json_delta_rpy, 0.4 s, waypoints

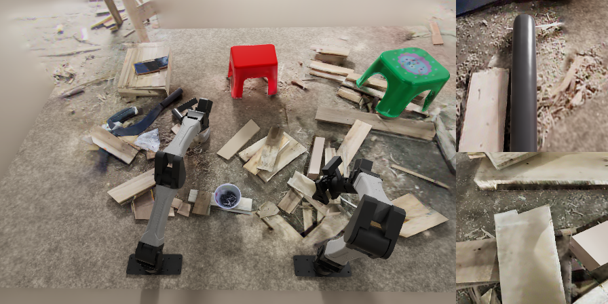R 269 -337 48, 41 56 -72, 71 -69 -14, 74. L 593 198 42, 57 40 -72, 61 -79 4, 47. Camera -154 13 986, 55 2 -83, 1 -100 -2

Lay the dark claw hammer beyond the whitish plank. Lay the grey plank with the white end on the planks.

{"right": {"position": {"x": -4.5, "y": -7.5, "z": -6.6}, "rotation": {"roll": -4.8, "pitch": -1.4, "yaw": 5.9}, "grip": 0.98}, "left": {"position": {"x": -4.3, "y": 3.0, "z": -20.7}, "rotation": {"roll": 1.5, "pitch": 2.2, "yaw": 0.2}, "grip": 0.62}}
